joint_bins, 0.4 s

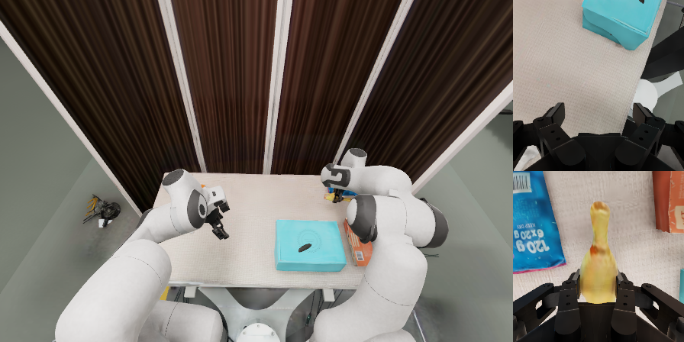R joints -9 30 1 -108 -1 138 41, 626 -351 83, -1 -1 -100, -100 8 1, 37. L joints -3 -36 3 -161 -24 124 33, 333 177 249, 2 -36 -93, -91 -40 13, 85. Camera -61 52 1060, 65 1 -76, 6 -100 3

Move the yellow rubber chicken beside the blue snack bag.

111 134 129 127 128 135 91 0 118 143 135 122 89 142 120 255
